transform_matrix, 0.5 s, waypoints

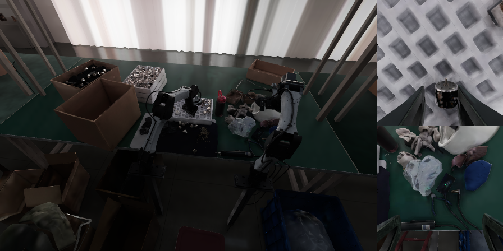R 275 -348 305, 48 0 -88, 0 -100 0, 98. L 468 99 47, 22 -10 -97, -57 -82 -5, 39. Camera -490 0 918, 69 9 -72, 13 -99 0
right matrix: 0.877 -0.004 0.481 0.275 -0.003 -1.000 -0.002 -0.348 0.481 0.000 -0.877 0.305; gripper: 0.098
left matrix: 0.792 -0.568 0.224 0.468 -0.561 -0.822 -0.100 0.099 0.241 -0.046 -0.969 0.047; gripper: 0.039

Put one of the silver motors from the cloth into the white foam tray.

right matrix: 0.876 -0.004 0.482 0.275 -0.003 -1.000 -0.002 -0.348 0.482 0.000 -0.876 0.305
left matrix: 0.778 -0.558 0.288 0.480 -0.546 -0.828 -0.129 0.090 0.310 -0.056 -0.949 0.106
